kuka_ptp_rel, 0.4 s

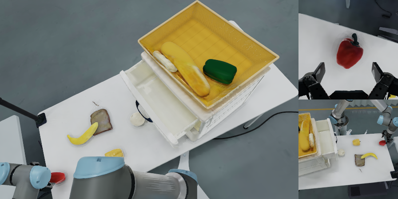R joints 179 -119 -92 -59 90 -46, 147 641 91, 0 0 -100, 71 71 0, 88. Camera 151 -1 1053, 39 16 -91, 7 -99 -15

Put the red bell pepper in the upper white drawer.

PTP_REL {A1 0.04, A2 -3.52, A3 -1.94, A4 5.39, A5 0.41, A6 5.99}
